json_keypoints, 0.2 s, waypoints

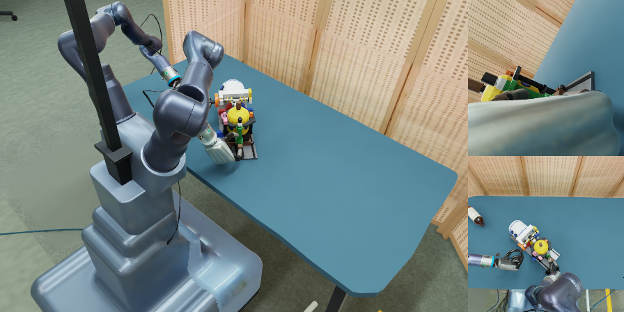R 352 -49 74, 99 -2 -13, -12 -48 -87, 47, tips -12 87 126, -27 125 149, -30 77 98, -43 78 81, -58 81 72. L 388 131 150, 83 -47 -29, -55 -66 -51, 13, tips -4 93 111, 15 107 144, 17 78 90, 32 83 76, 51 85 69. Camera -399 -758 994, 52 50 -69, 70 -71 1
{"right": {"points": [232.5, -46.2, 89.7, 355.6, -32.8, 103.1, 347.4, -64.9, 45.4], "thumb": [-12.1, 86.7, 126.1], "index": [-26.9, 124.6, 149.3], "middle": [-29.7, 76.6, 97.7], "ring": [-42.8, 78.3, 81.2], "little": [-58.4, 81.0, 72.2]}, "left": {"points": [287.5, 186.8, 185.5, 378.5, 119.8, 142.1, 396.6, 141.5, 158.7], "thumb": [-3.7, 93.4, 111.3], "index": [15.5, 106.9, 144.3], "middle": [16.8, 78.2, 90.4], "ring": [31.8, 83.3, 75.8], "little": [50.5, 85.5, 68.5]}}

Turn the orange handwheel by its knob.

{"right": {"points": [232.5, -46.4, 89.6, 355.8, -31.9, 104.7, 347.2, -65.8, 43.7], "thumb": [-12.0, 87.1, 125.6], "index": [-26.9, 124.5, 149.3], "ring": [-42.9, 78.2, 81.4]}, "left": {"points": [285.7, 185.7, 178.7, 380.1, 122.7, 138.3, 391.2, 136.0, 148.4], "thumb": [-3.7, 93.4, 111.4], "index": [15.5, 106.7, 144.2]}}
